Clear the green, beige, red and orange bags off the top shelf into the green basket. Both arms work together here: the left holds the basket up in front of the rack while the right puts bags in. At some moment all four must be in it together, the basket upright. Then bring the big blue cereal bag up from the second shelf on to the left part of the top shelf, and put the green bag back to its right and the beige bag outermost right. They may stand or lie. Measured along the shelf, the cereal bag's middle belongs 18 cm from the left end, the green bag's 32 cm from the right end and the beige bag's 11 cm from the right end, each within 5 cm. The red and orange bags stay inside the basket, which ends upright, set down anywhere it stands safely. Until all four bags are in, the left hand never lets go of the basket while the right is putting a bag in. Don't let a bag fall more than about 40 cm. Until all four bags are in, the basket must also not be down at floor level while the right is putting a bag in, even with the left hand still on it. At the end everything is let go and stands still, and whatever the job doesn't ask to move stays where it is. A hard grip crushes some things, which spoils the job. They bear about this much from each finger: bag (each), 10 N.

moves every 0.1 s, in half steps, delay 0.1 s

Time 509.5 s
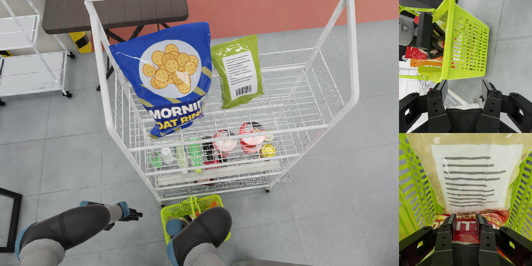C565 R493890283531595507476501597030 L418867294585553493447582477051

R517498504
R520498503
R522498503
R522498503
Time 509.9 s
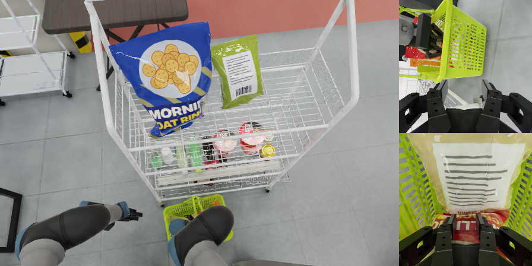C565 R497890283531595507476501597030 L418867294585553493447582477051

R522500503
R524500502
R522500501
R521500499
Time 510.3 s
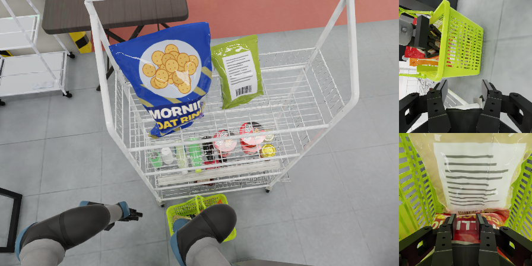C565 R501890284531595507476500597030 L418867294585553493447582477051

R521500499
R525500500
R516500500
R515500499
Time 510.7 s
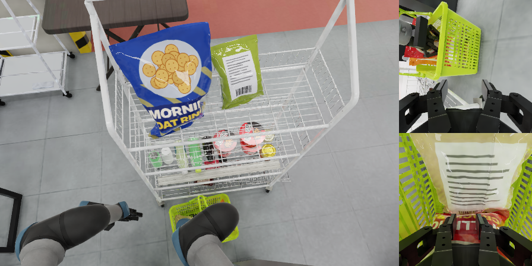C565 R505890284531595507476500597030 L418867294585553493447582477051

R515500498
R519500498
R517500498
R515500499
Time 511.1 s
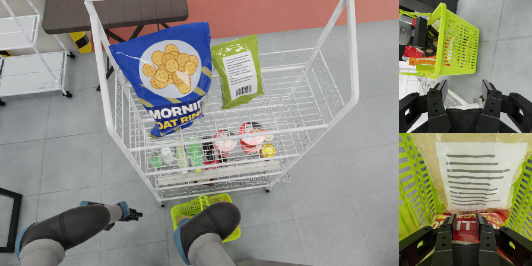C565 R507890284531595507476500597030 L418867294585553493447582477051

R513500499
R513500499
R513500497
R511500499
